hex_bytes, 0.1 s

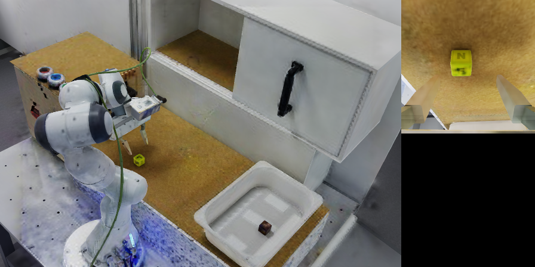R -173 1221 1327, 36 88 -30, 69 -3 73, 79. Camera 1287, 4 65 76, 100 -7 0

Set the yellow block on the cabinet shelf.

80080080080380D7F6015
